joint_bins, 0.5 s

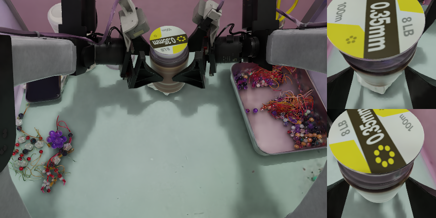R joints 2 114 67 -6 -69 -49, 412 -52 84, 19 94 -29, 98 -21 -2, 85. L joints -9 114 66 6 66 37, 411 6 82, 16 -95 -27, -98 -18 4, 77. Camera 46 13 562, 45 -4 -89, -4 -100 3

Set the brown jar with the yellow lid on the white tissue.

128 131 127 134 129 129 206 128 130 125 136 128 127 206
